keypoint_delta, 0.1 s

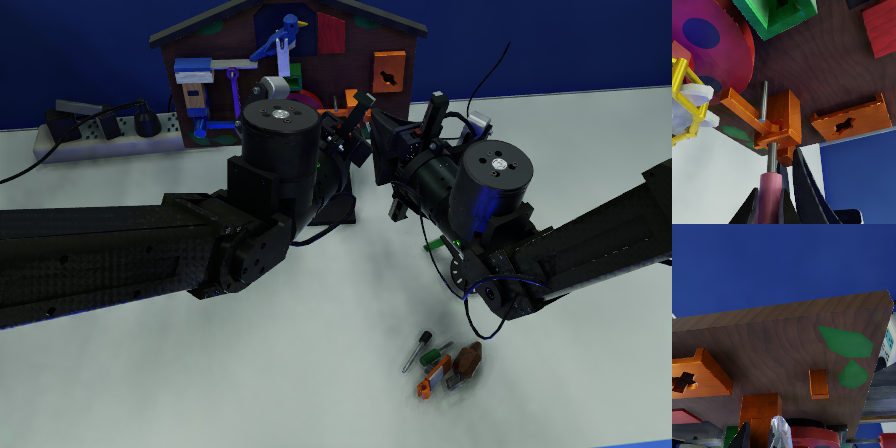R 46 426 551, -52 -9 85, -19 98 -1, 9. L 17 420 516, 38 25 89, 50 -87 3, 10. Camera 618, 0 73 68, 100 0 0

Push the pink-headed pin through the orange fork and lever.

R499501499496509498499492498 L500500501498504499502496500
